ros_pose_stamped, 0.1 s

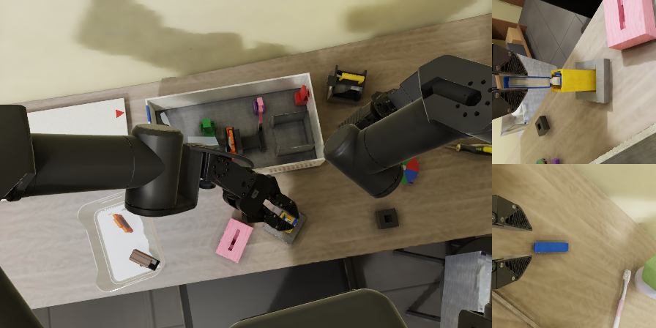R 434 -371 51, 30 -64 -71, -91 -42 -1, 32. L 222 -54 146, -44 -56 -71, 77 -64 2, 16. Camera 202 34 990, 16 -3 -99, -16 -99 0
right_pose: {position: {x: 0.4342, y: -0.3706, z: 0.0507}, orientation: {x: 0.780, y: -0.497, z: 0.323, w: 0.202}}
right_gripper: {position: 0.0322}
left_pose: {position: {x: 0.2221, y: -0.0545, z: 0.1458}, orientation: {x: 0.838, y: 0.389, z: -0.342, w: 0.173}}
left_gripper: {position: 0.0164}

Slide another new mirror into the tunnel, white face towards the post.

right_pose: {position: {x: 0.4343, y: -0.3704, z: 0.0506}, orientation: {x: 0.779, y: -0.497, z: 0.323, w: 0.202}}
right_gripper: {position: 0.0323}
left_pose: {position: {x: 0.2213, y: -0.0546, z: 0.1381}, orientation: {x: 0.838, y: 0.389, z: -0.342, w: 0.172}}
left_gripper: {position: 0.0000}
